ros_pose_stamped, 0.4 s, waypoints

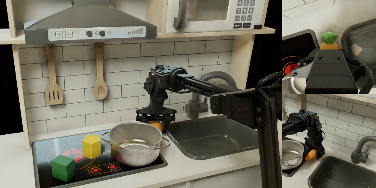R 404 19 21, 18 -5 -98, -30 -95 0, 36. Camera -207 318 396, 85 -36 -39, -38 -93 3
pose: {position: {x: 0.4036, y: 0.0190, z: 0.0211}, orientation: {x: 0.984, y: -0.151, z: 0.091, w: 0.014}}
gripper: {position: 0.0360}

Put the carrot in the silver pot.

pose: {position: {x: 0.3946, y: 0.0260, z: 0.0861}, orientation: {x: 0.981, y: -0.116, z: 0.150, w: 0.025}}
gripper: {position: 0.0260}
